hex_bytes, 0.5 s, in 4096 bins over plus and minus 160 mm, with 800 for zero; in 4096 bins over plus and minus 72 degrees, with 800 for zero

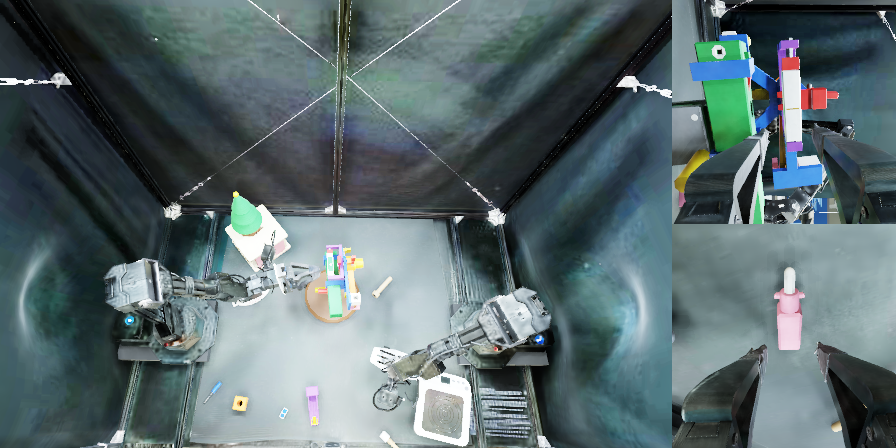R 206 1223 140, 8 97 21, -94 1 35, 37. L -33 1033 349, 95 -5 30, -6 -100 3, 32. Camera 1256, 2 90 44, 100 -2 0

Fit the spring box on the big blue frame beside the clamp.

7F980089F7EC7FB7F56F18008008008008008007C8
